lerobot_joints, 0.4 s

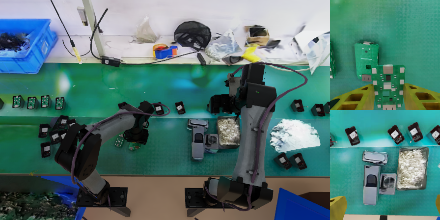R joints -12 76 97 -84 -7 -11, 270 -269 312, 46 2 -89, 2 -100 -2, 94. L joints -32 94 61 -57 -1 -22, 235 89 65, 1 3 -100, -16 -99 -3, 30. Camera -139 -31 918, 54 0 -84, 1 -100 1
{"right_j1.pos": -12.2, "right_j2.pos": 76.4, "right_j3.pos": 96.8, "right_j4.pos": -83.8, "right_j5.pos": -6.8, "right_j6.pos": -11.4, "right_grip.pos": 100, "left_j1.pos": -31.7, "left_j2.pos": 94.1, "left_j3.pos": 60.7, "left_j4.pos": -57.1, "left_j5.pos": -1.2, "left_j6.pos": -22.3, "left_grip.pos": 31}

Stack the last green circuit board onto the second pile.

{"right_j1.pos": -12.2, "right_j2.pos": 76.4, "right_j3.pos": 96.8, "right_j4.pos": -83.8, "right_j5.pos": -6.8, "right_j6.pos": -11.4, "right_grip.pos": 100, "left_j1.pos": -30.0, "left_j2.pos": 95.6, "left_j3.pos": 60.0, "left_j4.pos": -55.5, "left_j5.pos": -0.2, "left_j6.pos": -14.0, "left_grip.pos": 26}
